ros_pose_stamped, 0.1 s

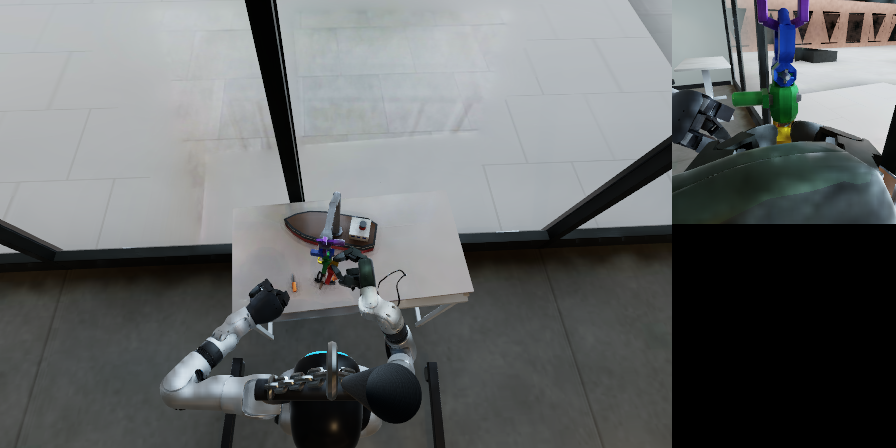R 309 -20 236, 35 94 -3, 94 -35 -2, 10, tips -28 78 129, -22 89 127, -57 44 58. L 262 170 126, 60 10 -80, 16 -99 -1, 21, tips 23 63 121, 22 87 124, 50 34 46. Camera 26 -8 1100, 42 -2 -91, -2 -100 1
right_pose: {position: {x: 0.3094, y: -0.0199, z: 0.2362}, orientation: {x: -0.592, y: -0.404, z: -0.569, w: 0.402}}
right_gripper: {position: 0.0099}
right_thumb: {thumb_x: -0.0277, thumb_y: 0.0780, thumb_z: 0.1293}
right_index: {index_x: -0.0224, index_y: 0.0892, index_z: 0.1270}
right_middle: {middle_x: -0.0572, middle_y: 0.0439, middle_z: 0.0577}
left_pose: {position: {x: 0.2618, y: 0.1695, z: 0.1260}, orientation: {x: -0.945, y: -0.074, z: -0.318, w: 0.029}}
left_gripper: {position: 0.0212}
left_thumb: {thumb_x: 0.0225, thumb_y: 0.0626, thumb_z: 0.1211}
left_index: {index_x: 0.0219, index_y: 0.0867, index_z: 0.1243}
left_middle: {middle_x: 0.0497, middle_y: 0.0342, middle_z: 0.0463}

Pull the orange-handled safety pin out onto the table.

right_pose: {position: {x: 0.3092, y: -0.0196, z: 0.2362}, orientation: {x: -0.592, y: -0.404, z: -0.569, w: 0.403}}
right_gripper: {position: 0.0000}
right_thumb: {thumb_x: -0.0278, thumb_y: 0.0777, thumb_z: 0.1294}
right_index: {index_x: -0.0226, index_y: 0.0898, index_z: 0.1272}
left_pose: {position: {x: 0.2617, y: 0.1693, z: 0.1260}, orientation: {x: -0.945, y: -0.074, z: -0.318, w: 0.028}}
left_gripper: {position: 0.0277}
left_thumb: {thumb_x: 0.0223, thumb_y: 0.0635, thumb_z: 0.1209}
left_index: {index_x: 0.0218, index_y: 0.0862, index_z: 0.1242}
